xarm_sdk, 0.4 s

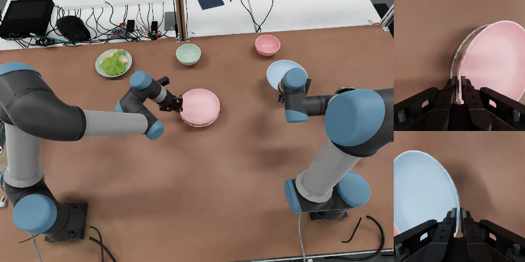R 495 -440 107, 42 -19 -88, -80 37 -47, 7. L 470 51 60, 6 -45 -89, 10 -88 46, 7. Camera -169 -9 1077, 45 -1 -89, -7 -100 -2
right.set_servo_cartesian([494.9, -440.0, 107.5, -152.2, 0.0, -114.5])
right.set_gripper_position(67)
left.set_servo_cartesian([470.2, 51.1, 60.2, 152.7, -0.5, 6.6])
left.set_gripper_position(73)

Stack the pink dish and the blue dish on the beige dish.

right.set_servo_cartesian([459.4, -322.3, 121.9, -152.5, -1.0, -100.5])
right.set_gripper_position(2)
left.set_servo_cartesian([470.0, 52.6, 61.0, 153.2, -0.3, 6.3])
left.set_gripper_position(281)
